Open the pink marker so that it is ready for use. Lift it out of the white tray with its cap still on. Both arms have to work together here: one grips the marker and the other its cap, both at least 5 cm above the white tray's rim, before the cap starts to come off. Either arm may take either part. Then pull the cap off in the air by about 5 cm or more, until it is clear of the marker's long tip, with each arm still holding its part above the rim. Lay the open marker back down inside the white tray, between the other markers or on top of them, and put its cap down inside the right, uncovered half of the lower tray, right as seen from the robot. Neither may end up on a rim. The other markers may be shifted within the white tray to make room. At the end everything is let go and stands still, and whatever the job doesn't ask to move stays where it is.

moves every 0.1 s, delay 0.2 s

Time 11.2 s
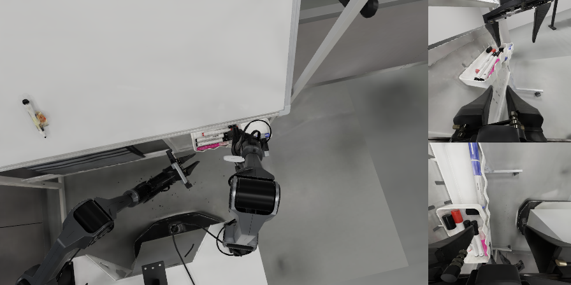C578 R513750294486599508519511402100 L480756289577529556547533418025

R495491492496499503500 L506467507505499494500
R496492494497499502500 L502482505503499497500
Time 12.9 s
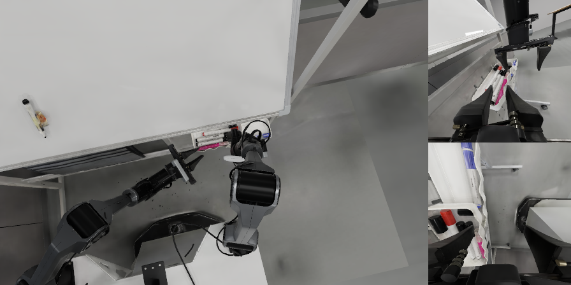C578 R512756293483598506519509402100 L484744291579520558549535420025

R494506496
R491505495
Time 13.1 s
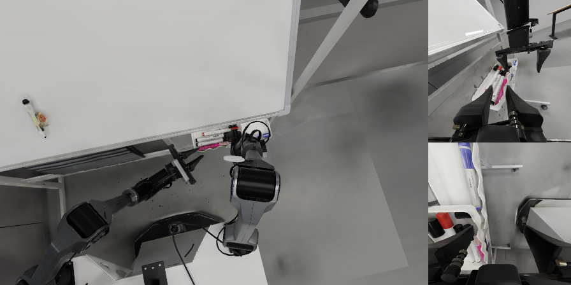C578 R512757293483598506519509402100 L484744291579520558549535420025

R490505494
R490505494
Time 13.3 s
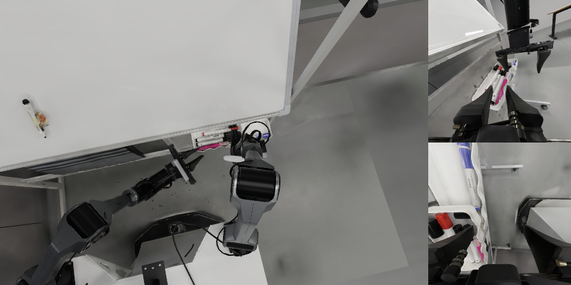C578 R511757293483598506519509402100 L484744291579520558549535420025

R490504494
R489504494
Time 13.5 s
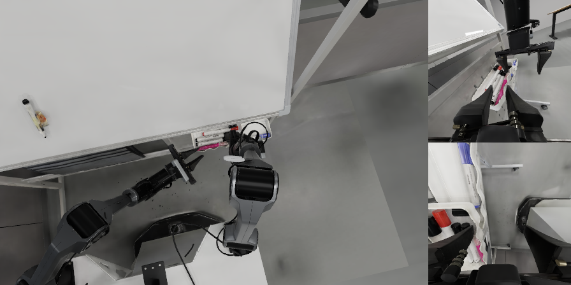C578 R510757292483598506519509402100 L484744291579520558549535420025

R491503495
R494502496
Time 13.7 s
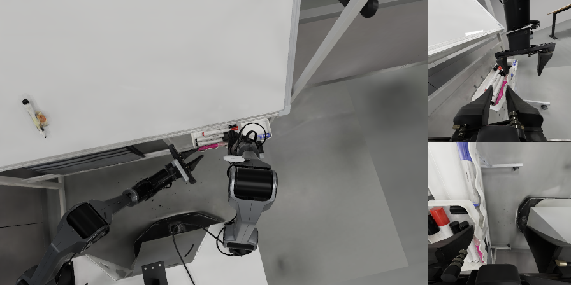C578 R509758292483598506519510402100 L484744291579520558549535420025

R495502496
R495502495
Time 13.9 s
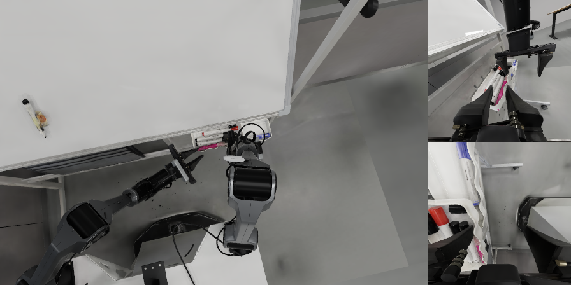C578 R509758292484598507518510402100 L484744291579520558549535420025

R495502496
R495502496
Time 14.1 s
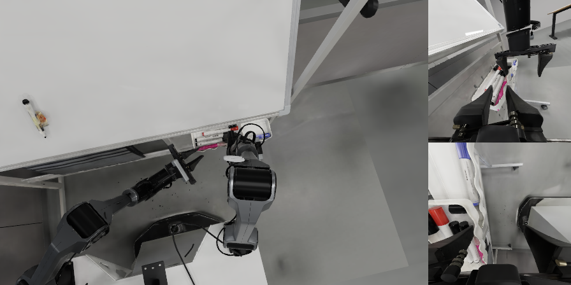C578 R509758292484598507517510402100 L484744291579520558549535420025

R495502496
R496501496
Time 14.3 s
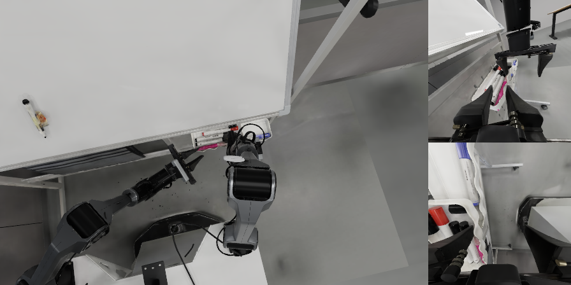C578 R509758292484598507517510402100 L484744291579520558549535420025

R496501496
R496501496
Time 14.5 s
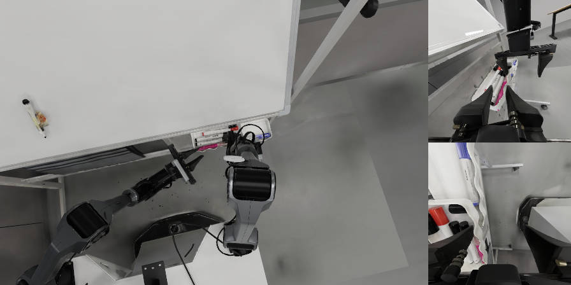C578 R509758292484598508517510402100 L484744291579520558549535420025

R497501496
R497501496
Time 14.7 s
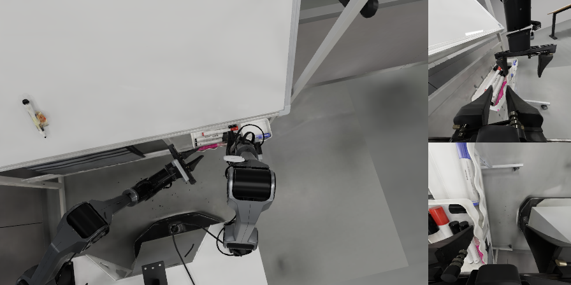C578 R508758292484598508517511402100 L484744291579520558549535420025

R498501497
R498501497
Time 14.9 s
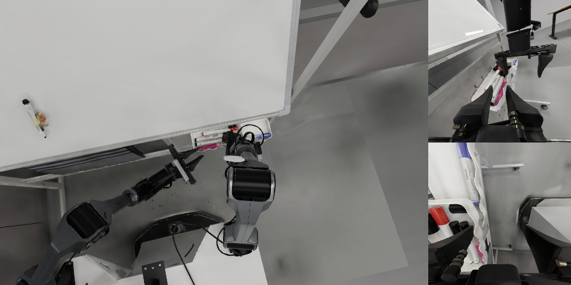C578 R508758292484598508517511402100 L484744291579520558549535420025

R498501497
R498501497
R498501497
R498501497
R498501497
R498501497
R498501497
R498501497
R498499497500498500500 L501501502
R498496497 L502501504
R497490497503498501500 L504502505500501499500
R496485497504498502500 L505503506
R494480497506498502500 L505506505500501499500
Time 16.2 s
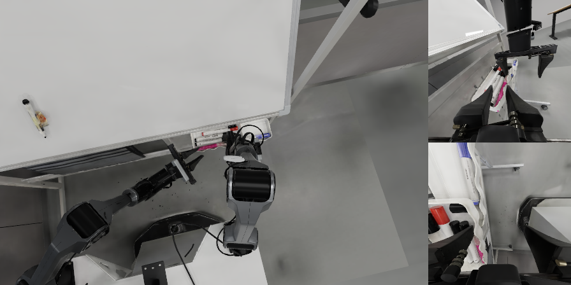C578 R508757292484598509517512402100 L484743292579519558549536421025

R492477496507498502500 L504508505500501499500
R491477495506498502500 L503508506
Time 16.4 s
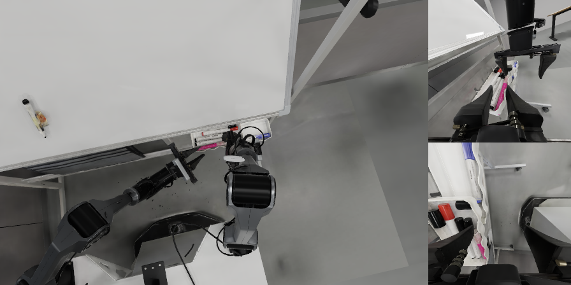C578 R508753293484598514517517403100 L486743292580518557549536420025

R490479495504498502500 L502506505
R491483495502498501500 L502505505500501499500
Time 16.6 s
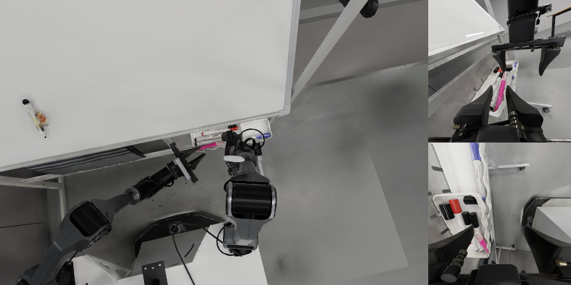C578 R506748292483596520518523404100 L486744293580517557549536420025

R494490494 L502504503
R496494493 L502504503
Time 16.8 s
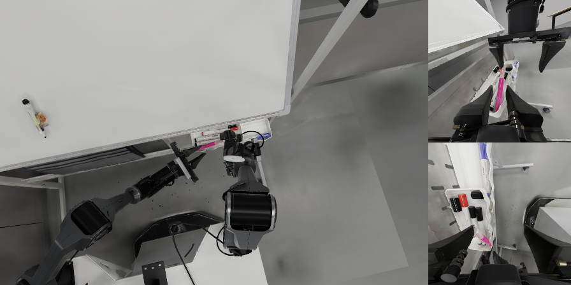C578 R505745293482596522518525405100 L486744294580517557549536420025

R497496493 L502503503
R496496493 L502503503
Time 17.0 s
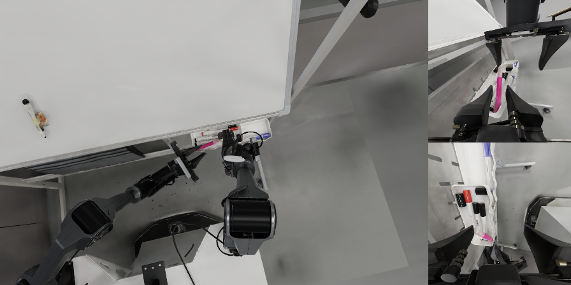C578 R503743292481596523518526405100 L486745294580517557549536420025

R496496493 L501504503500501499500
R497496494 L501504503
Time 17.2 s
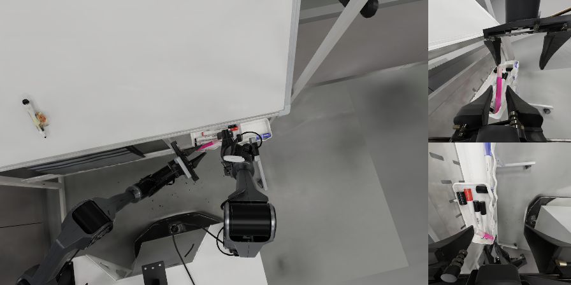C578 R502742292481596523518526405100 L487745294581516557549536420025

R497496495 L501504503
R498498495 L501502503
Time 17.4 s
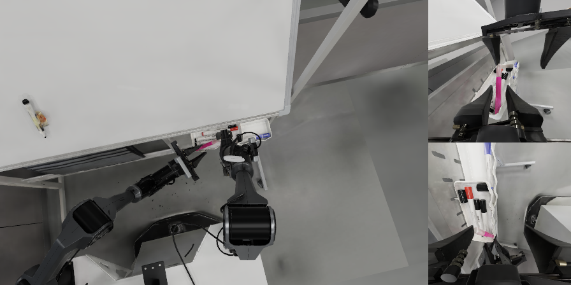C578 R502741292481596523518526405100 L487745294581517557549536420025

R499500496 L501501502
R501502497 L501501502
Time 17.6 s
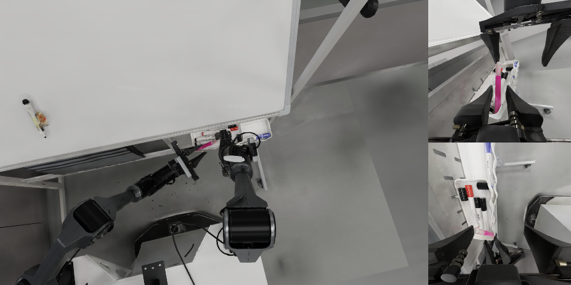C578 R501739291481596523518526405100 L487745295581516557549535420025

R502503497 L501502501
R502503497 L501502501
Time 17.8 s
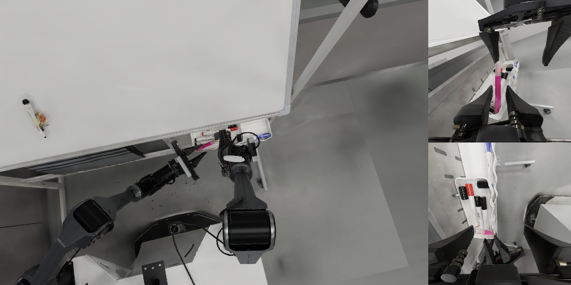C578 R501739291481596522518526405100 L487745295581516557549535420025

R502503497
R502503498
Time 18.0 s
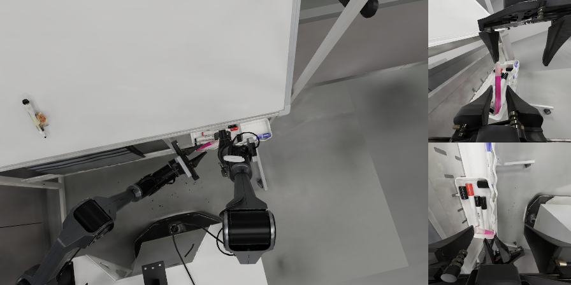C578 R501739291481596522519526405100 L487746295581516557549535420025

R502503498
R502503498
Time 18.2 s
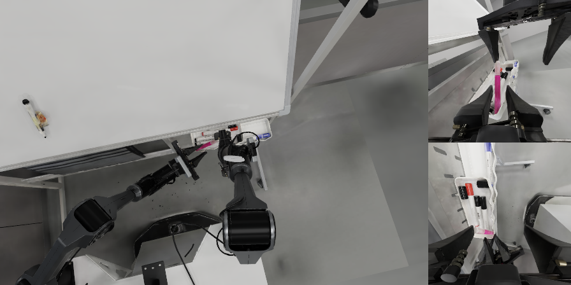C578 R501739291481596522519525405100 L487746295581516556549535420025

R502503499
R501503499
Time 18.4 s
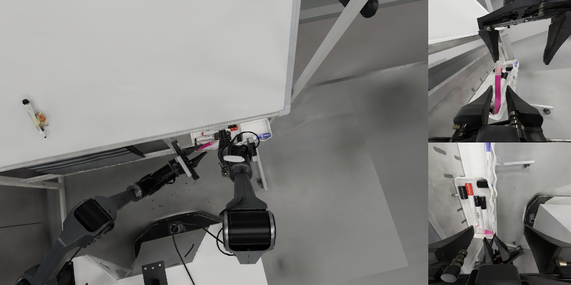C578 R501739291481596522519525405100 L487746295581516556549535420025

R501502499
hold
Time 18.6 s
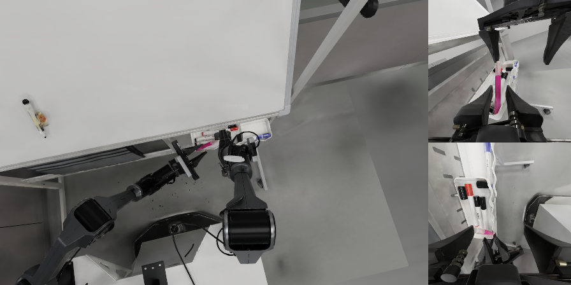C578 R501739291481596521518525405100 L487746295581516556549535420025

hold
L505500506
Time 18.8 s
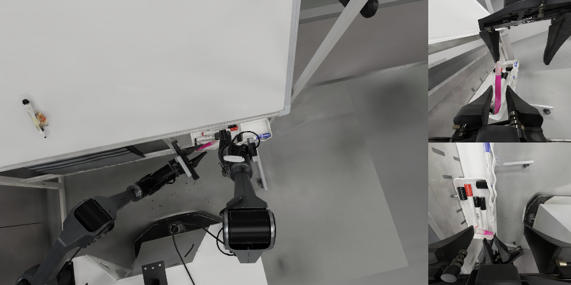C578 R501740291481596521518524405100 L487746295581516556549535420025

L511501511499499498500
L513502512
L512505511
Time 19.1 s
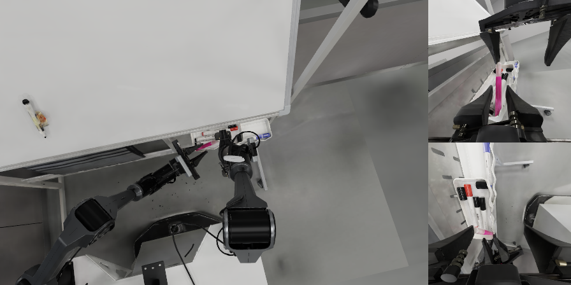C578 R501740291481596521518524405100 L489745297581514557549535420025

L509506507
L507506504
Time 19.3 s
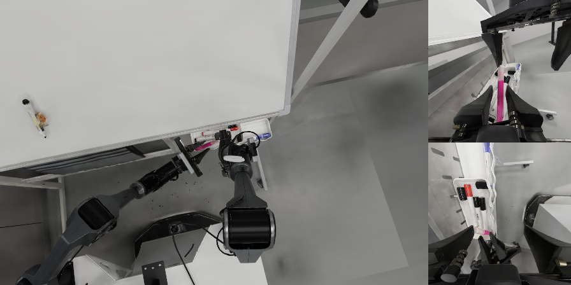C578 R501740291481596521518524405100 L490745299581513557550534421025

L504504502499500502475
R501500499 L503503501499500502475
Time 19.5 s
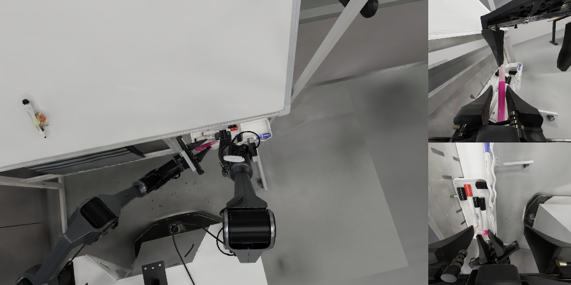C578 R501740291481596521518524405100 L491746300581513557551534421025

R505498500 L501500502499499501488
R509495500 L502499502499499501488
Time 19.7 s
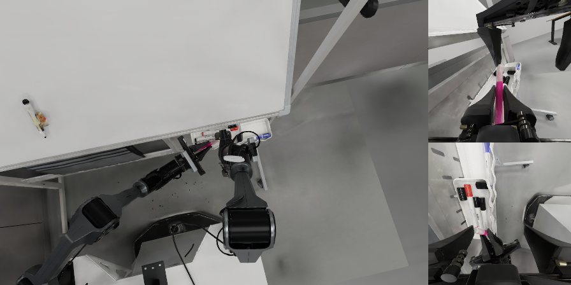C578 R501740291481596521518524405100 L492747299581514556550534420013

R517486501501500501500 L504494501499499502488
R524477504 L507489500
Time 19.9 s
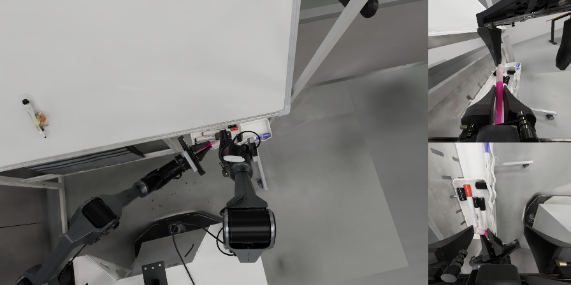C578 R502740290481596519519523404100 L492747299581514556549534420013

R521472509507500503488 L508483498499498507490
R518468519513501505488 L508478496500497512490
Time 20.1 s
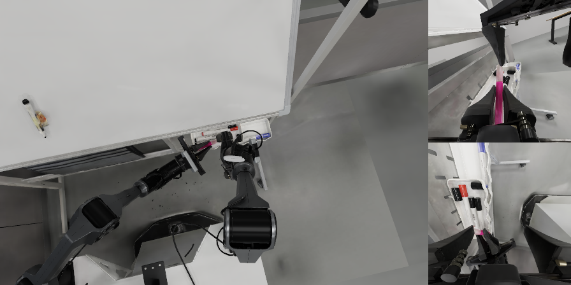C578 R503739286479597513521517404100 L492747300581515557549535420013

R513470522516501506483 L510476489499498517490
R510471523517503507488 L509481484498500520490
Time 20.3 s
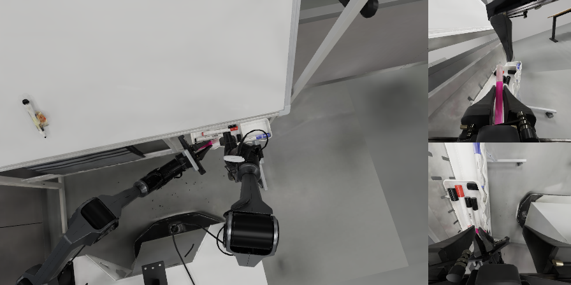C578 R506736286476596513524519405088 L493744300579519558549536421013

R508472523518503508483 L507487481496503521490
R508474522517503508488 L505491480495504521490
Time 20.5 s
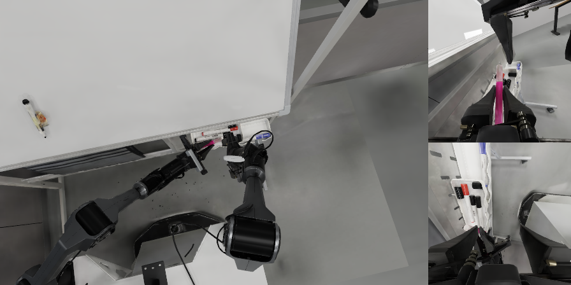C578 R506733287470594518524525406077 L495740298577527558545542421013

R506479521515504506487 L502490484496503521490
R504482521514504505492 L500488488497502520490
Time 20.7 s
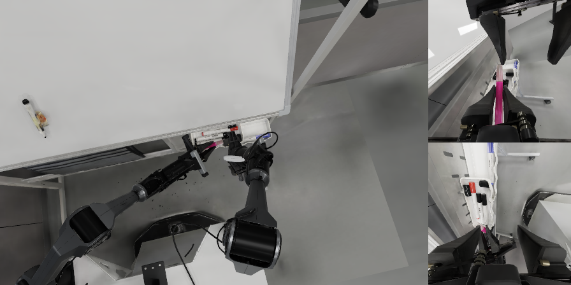C578 R505730288464590523524533409064 L496738295574539555537545418013

R503485522513505504488 L499485495499501519490
R502486522513505504492 L498483499501500519490
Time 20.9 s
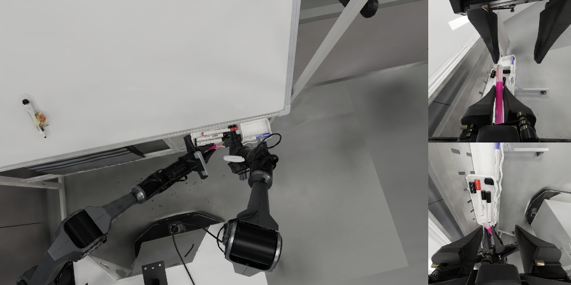C578 R505729289461588526524537410059 L496738294571546553532546417013

R505487520510506503500 L498488499501499514490
R506489519509507502492 L497491501501498513490
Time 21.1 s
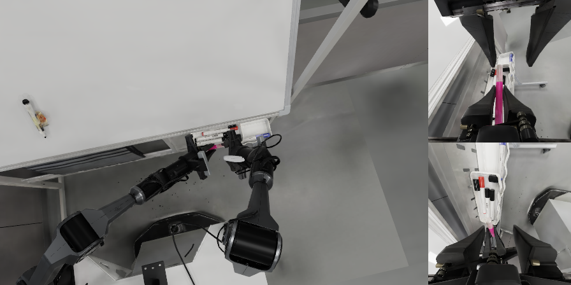C578 R503728290458586529524541412051 L496735295567552553527550418013

R507490519509507502492 L496493502501498513490
R506491519509507502500 L495494503501497513490
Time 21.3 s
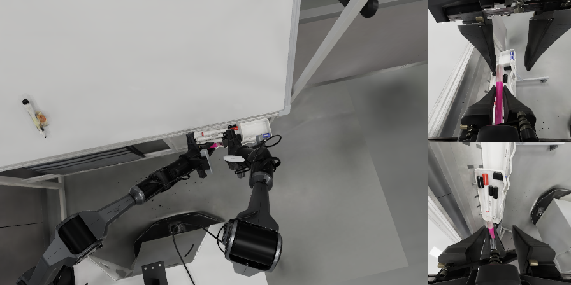C578 R502727291456584531524545414046 L495733296563556554525552418013

R507491519509507502492 L495496503502496513490
R508491519508507502492 L495497503502496514490
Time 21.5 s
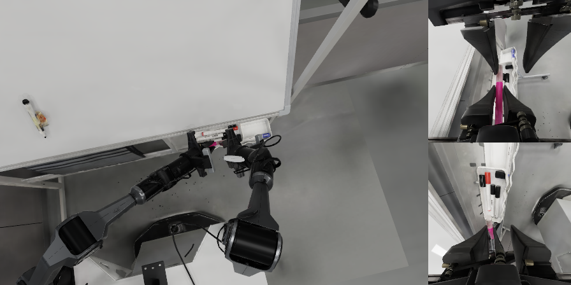C578 R501727292454582533524547415042 L495732297559558556523554419013

R508491520508507502500 L494499504502495514490
R509491518507507501500 L493502502500496512490
